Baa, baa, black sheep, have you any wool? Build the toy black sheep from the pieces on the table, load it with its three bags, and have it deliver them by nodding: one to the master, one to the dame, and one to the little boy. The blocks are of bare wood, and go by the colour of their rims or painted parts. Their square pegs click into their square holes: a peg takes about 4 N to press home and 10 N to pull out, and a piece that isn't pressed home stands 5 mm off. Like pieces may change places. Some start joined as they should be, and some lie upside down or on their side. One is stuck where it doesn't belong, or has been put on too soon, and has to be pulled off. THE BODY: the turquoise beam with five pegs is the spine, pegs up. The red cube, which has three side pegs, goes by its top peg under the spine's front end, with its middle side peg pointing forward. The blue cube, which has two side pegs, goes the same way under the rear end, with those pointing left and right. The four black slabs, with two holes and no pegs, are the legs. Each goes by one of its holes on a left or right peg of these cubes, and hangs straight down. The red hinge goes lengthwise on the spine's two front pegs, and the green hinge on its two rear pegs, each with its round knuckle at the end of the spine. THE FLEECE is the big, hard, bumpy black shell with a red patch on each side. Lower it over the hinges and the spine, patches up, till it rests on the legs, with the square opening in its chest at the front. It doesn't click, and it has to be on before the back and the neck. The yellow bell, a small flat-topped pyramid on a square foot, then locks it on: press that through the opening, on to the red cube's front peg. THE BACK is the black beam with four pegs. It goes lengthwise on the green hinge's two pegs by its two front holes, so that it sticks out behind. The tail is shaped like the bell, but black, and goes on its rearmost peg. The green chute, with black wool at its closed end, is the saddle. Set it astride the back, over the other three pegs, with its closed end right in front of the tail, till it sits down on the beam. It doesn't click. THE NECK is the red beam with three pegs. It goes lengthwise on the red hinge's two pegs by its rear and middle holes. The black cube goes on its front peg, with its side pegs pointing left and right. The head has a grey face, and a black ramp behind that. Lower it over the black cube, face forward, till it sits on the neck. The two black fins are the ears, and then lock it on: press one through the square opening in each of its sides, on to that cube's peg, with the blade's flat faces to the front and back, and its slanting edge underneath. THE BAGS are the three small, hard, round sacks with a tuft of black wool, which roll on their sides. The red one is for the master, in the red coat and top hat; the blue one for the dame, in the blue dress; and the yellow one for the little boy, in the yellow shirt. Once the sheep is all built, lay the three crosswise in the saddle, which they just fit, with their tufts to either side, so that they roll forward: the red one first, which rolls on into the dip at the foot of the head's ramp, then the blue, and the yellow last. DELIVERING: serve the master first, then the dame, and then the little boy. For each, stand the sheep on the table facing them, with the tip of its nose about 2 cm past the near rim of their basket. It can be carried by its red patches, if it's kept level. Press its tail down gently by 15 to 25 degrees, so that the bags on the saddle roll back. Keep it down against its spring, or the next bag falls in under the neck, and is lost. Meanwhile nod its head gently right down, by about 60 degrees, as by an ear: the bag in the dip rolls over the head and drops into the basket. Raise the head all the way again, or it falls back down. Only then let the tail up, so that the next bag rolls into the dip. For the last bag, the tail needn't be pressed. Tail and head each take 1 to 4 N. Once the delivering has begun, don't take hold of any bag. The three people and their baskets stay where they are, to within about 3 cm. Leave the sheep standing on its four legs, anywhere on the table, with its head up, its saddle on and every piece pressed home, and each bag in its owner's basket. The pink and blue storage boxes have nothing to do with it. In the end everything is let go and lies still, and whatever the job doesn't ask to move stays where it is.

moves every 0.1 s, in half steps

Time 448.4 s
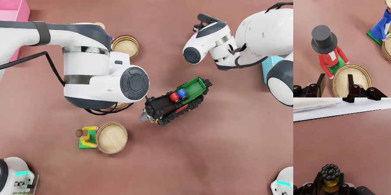C569 R573720424541552575588499452029e588602304 L457677329460583539570500572036e391555264

R503496495
R505496496
R505496496
R503488495
R503478495
R502454494496498499490
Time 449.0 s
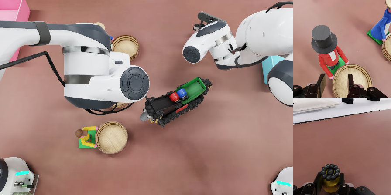C569 R573719424542551575587500451029e588600304 L457677329460583539570500572036e391555264

R503432492491496499490
R499412473477488499490
R492402454463482502490
R486414431456480502490
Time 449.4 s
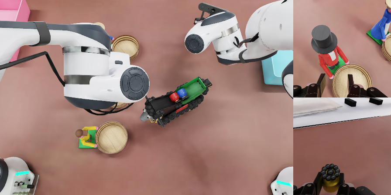C569 R571707422540558571589494455029e592591300 L457677329460583539570500572036e391555264

R481428416455478503490
R481450416462480503490
R477464408463480505490
R475472407462480503490
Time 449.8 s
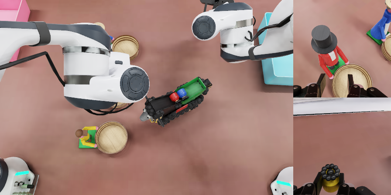C569 R568697411534571562593486465029e599579294 L457677329460583539570500572036e391555264

R474476416466482504490
R473468417466482504490
R473464417466480504490
R476466424467482502490
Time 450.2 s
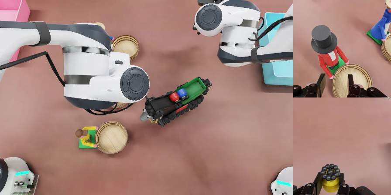C569 R563694399528582550595482476029e604573289 L457677329460583539570500572036e391555264

R480460422468482501490
R479458419468482501490
R479462426471482500490
R479458424470482502490
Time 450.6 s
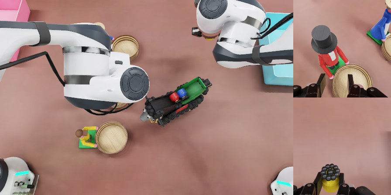C569 R559689387525589538597479487029e608568284 L457677329460583539570500572036e391555264

R477456422468482501490
R481460430470482502490
R480456429470482502490
R478456428468482501490
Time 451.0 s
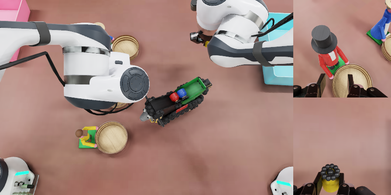C569 R556684375522595524597478499029e610564279 L457677329460583539570500572036e391555264

R481460435473484501490
R477456434473484501490
R474454435470482502490
R475456443472484503490
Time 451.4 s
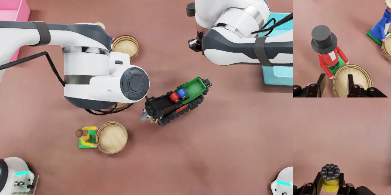C569 R552679361521597509597478511029e612562275 L457677329460583539570500572036e391555264

R472452445472484503490
R468450443469484503490
R470454451472484503490
R467452449472484503490
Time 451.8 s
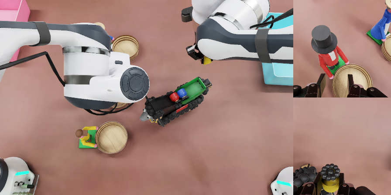C569 R549674350521598495596481522029e612561273 L457677329460583539570500572036e391555264

R466452446469484503490
R467454452472484503490
R465454451471484505490
R463454447469484503490
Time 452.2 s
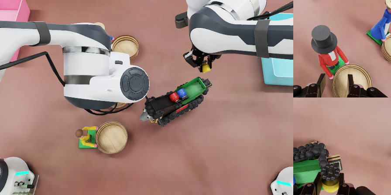C569 R545668338522596481593485533029e611561272 L457677329460583539570499572036e391555264

R464460452471486505490
R463472451469486503490
R460486455469486503490
R460498459469486503490
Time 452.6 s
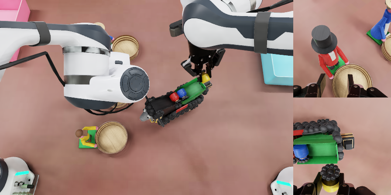C569 R543663326524591467590491542029e610561272 L457677329460583539570499572036e391555264

R463504483479490503490
R471520505483494503490
R476528518488496504490
R480532523488496504490
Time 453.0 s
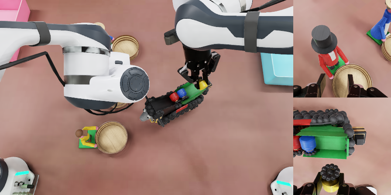C569 R541666322526588461588495547029e608563275 L457677329460583539570499572036e391555264

R482530524489496502490
R482524524491498503490
R483520525492498504490
R483514525493500503490
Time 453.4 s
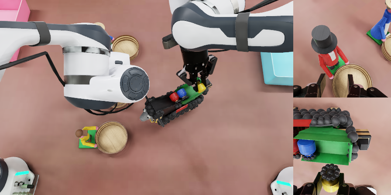C569 R541670322527587458587497549029e607565279 L457677329460583539570499572036e391555264

R485514526
R485514526
R485514526
R485510526
